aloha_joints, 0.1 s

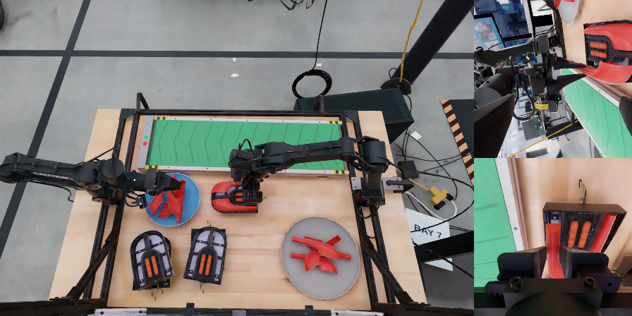R joints -5 114 86 -46 0 -5, 37 -23 88, 3 30 -95, -100 0 -3, 17. L joints -5 25 13 -1 -4 99, -11 194 188, -2 -97 -24, 17 24 -96, 79. Camera -299 3 1034, 41 1 -91, 1 -100 0
[-0.081, 0.441, 0.220, -0.026, -0.064, 1.729, 0.99, -0.085, 1.997, 1.503, -0.803, -0.008, -0.092, 0.21]

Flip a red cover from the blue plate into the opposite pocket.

[-0.081, 0.441, 0.220, -0.026, -0.064, 1.729, 1.00, -0.085, 1.997, 1.503, -0.803, -0.008, -0.092, 0.15]
